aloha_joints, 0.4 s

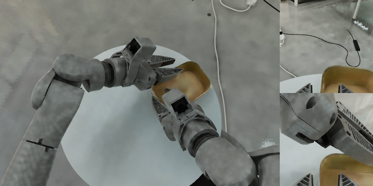R joints -61 -4 -43 -109 55 -74 -52, 554 133 75, 66 29 -70, 52 -84 15, 34. L joints 50 39 33 -75 -28 31 -53, 651 93 76, 37 -74 -56, -84 -53 15, 34. Camera 328 185 705, 35 2 -94, 2 -100 -1
[0.865, 0.687, 0.576, -1.302, -0.487, 0.535, -0.919, 0.28, -1.068, -0.066, -0.759, -1.894, 0.952, -1.285, -0.911, 0.28]

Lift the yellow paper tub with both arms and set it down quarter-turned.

[0.876, 0.750, 0.538, -1.398, -0.520, 0.608, -0.932, 0.29, -1.085, -0.026, -0.703, -1.963, 1.071, -1.386, -1.043, 0.29]
